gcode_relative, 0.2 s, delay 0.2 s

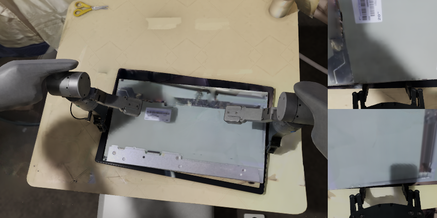R 333 -384 29, 1 4 -100, 99 -11 1, 70. L 385 95 33, -1 -5 -100, -99 11 0, 70. Camera 152 -202 857, 29 14 -95, 4 -99 -13

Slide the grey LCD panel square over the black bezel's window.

T1 G91 G1 X-2.3 Y0.6 Z0.0 A0.1 B0.2 C-0.4 S70.4
T2 G91 G1 X1.9 Y-0.6 Z0.2 A-0.2 B0.0 C-0.8 S70.4
